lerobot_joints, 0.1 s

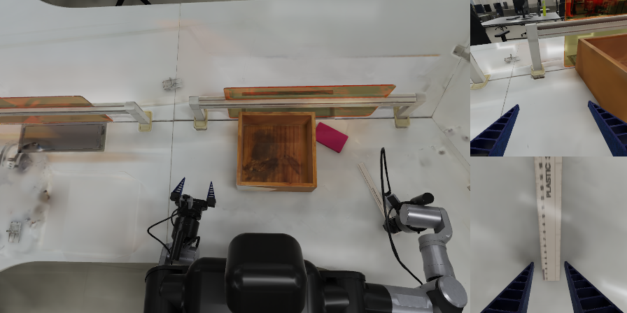R joints 4 -69 11 -82 -70 66 -118, 197 -540 17, 0 1 -100, 38 -92 -1, 45. L joints 31 15 -12 -118 13 1 95, 349 217 136, 96 -14 -23, -15 -99 -1, 103. Camera 139 -10 1406, 24 6 -97, 1 -100 -6
{"right_j1.pos": 3.7, "right_j2.pos": -69.3, "right_j3.pos": 11.1, "right_j4.pos": -81.9, "right_j5.pos": -70.4, "right_j6.pos": 65.6, "right_j7.pos": -117.9, "right_grip.pos": 44, "left_j1.pos": 31.0, "left_j2.pos": 15.5, "left_j3.pos": -11.9, "left_j4.pos": -117.7, "left_j5.pos": 13.4, "left_j6.pos": 0.8, "left_j7.pos": 95.3, "left_grip.pos": 100}

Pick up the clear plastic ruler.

{"right_j1.pos": 3.1, "right_j2.pos": -68.8, "right_j3.pos": 11.4, "right_j4.pos": -81.1, "right_j5.pos": -69.9, "right_j6.pos": 65.5, "right_j7.pos": -118.2, "right_grip.pos": 44, "left_j1.pos": 31.0, "left_j2.pos": 15.5, "left_j3.pos": -11.9, "left_j4.pos": -117.7, "left_j5.pos": 13.4, "left_j6.pos": 0.8, "left_j7.pos": 95.3, "left_grip.pos": 100}
